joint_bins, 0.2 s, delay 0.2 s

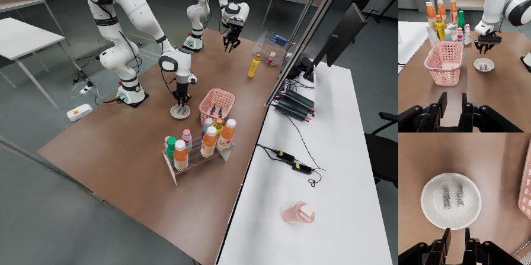R joints -7 -4 15 -153 -15 147 -74, 415 -495 127, 1 -17 -98, 100 7 0, 27. L joints -26 16 -14 -106 -69 142 100, 532 -8 345, 6 -83 -56, -100 -8 1, 28. Camera 844 -1156 876, -22 55 -81, 88 46 7

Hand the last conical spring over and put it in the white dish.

done
